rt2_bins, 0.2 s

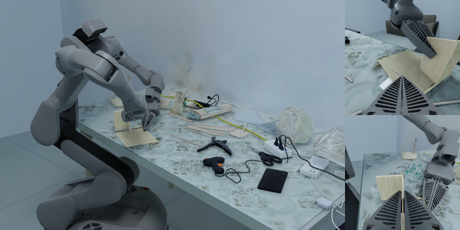R 124 102 83, -49 72 -49, 79 60 8, 5. L 189 149 19, 13 -86 -49, -99 -15 -1, 0. Camera 970 -1610 792, -32 88 -34, 94 34 0

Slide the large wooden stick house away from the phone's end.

0 130 126 127 128 128 129 255 128 128 128 128 128 128 255
